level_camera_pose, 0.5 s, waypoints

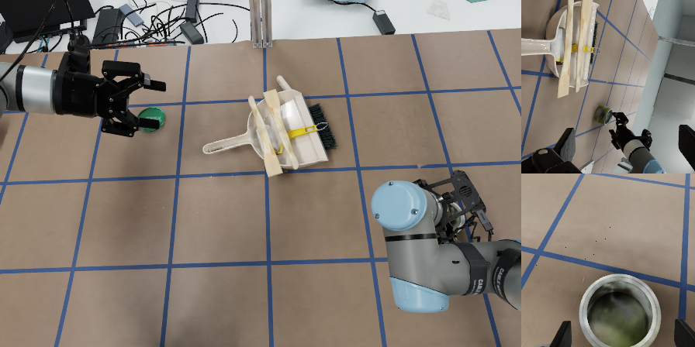R 366 735 221, 59 79 18, 28 0 -96, 88. L -210 520 377, 90 42 9, 38 -87 31, 88. Camera 824, -4 91 41, 100 5 0
R592684305559579518528500404088 L447630344590542509538413531088

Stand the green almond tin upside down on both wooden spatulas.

R598695307 L448630344590542509538413530088
